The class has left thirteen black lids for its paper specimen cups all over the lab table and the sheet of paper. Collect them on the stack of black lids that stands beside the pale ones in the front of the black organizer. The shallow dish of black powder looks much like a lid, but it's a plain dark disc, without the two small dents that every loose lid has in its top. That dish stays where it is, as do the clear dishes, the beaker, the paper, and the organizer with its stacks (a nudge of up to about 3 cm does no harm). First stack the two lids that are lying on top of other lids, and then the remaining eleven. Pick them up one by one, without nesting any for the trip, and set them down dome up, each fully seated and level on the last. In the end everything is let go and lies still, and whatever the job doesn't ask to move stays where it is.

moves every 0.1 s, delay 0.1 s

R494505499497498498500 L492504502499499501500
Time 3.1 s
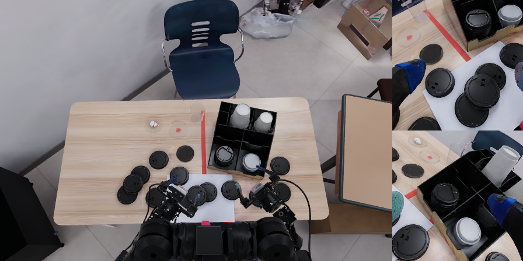C568 R555769315446526580574469560094e588737222 L501774305550545574581507442095e447735222

R487510496494497497500 L485507502497499501500
R479514494492495495500 L474512504495498502500
R474516494491493494500 L469515505494498502500
R472517494490492494500e507505513 L467516506494498503500
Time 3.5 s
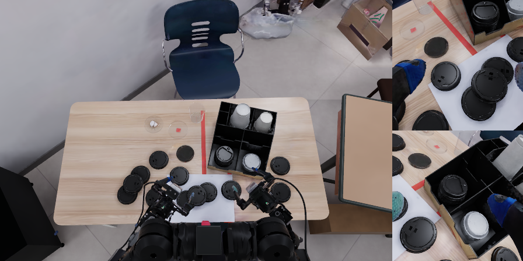C568 R551774314446538575570471565094e588738224 L494777307547549573582505443095e445734223

R472516494490492494500e508505515 L467516505495498503500
R473516493490492493500 L467516505495497502500
R473515494490493493500 L467517505494497502500
R472516494490493494500 L467516506494498503500
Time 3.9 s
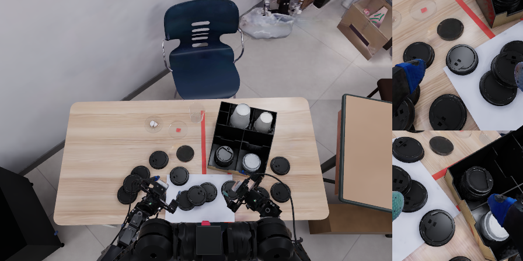C568 R542781311444552564562474574094e590741228 L482783308544555571583504445095e442731225

R471515494490493495500e497514521 L466515506494498503500
R472516494490493495500e497513523 L466514507495497502500
R473517494490492493500 L466515506495497502500
R475519494489493493500 L467515506495497502500
